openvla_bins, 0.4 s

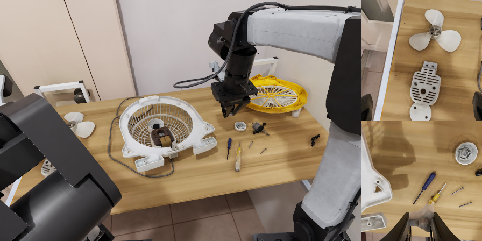R 133 -24 605, 1 67 74, 96 -22 19, 21. L -373 15 500, -17 12 98, 95 -23 19, 97. Camera 538, -4 -73 -68

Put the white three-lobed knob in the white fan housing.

50 96 140 151 189 202 42 128 128 128 128 128 128 255
